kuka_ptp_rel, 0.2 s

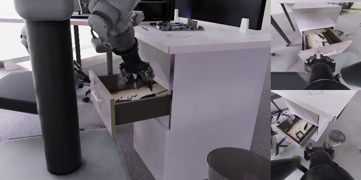R joints -1 32 -96 126 72 -11 41, 266 -92 -133, 40 36 -85, 68 -74 1, 59. L joints 79 -25 53 -106 -40 -33 -51, 114 261 -220, 70 -11 -71, -15 -99 0, 20. Camera 48 -789 150, 25 90 -37, 97 -26 1

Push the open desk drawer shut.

R: PTP_REL {A1 0.04, A2 -0.18, A3 0.13, A4 0.09, A5 0.36, A6 -0.36, A7 -0.13}
R: GRIP(59.9)
L: GRIP(20.6)
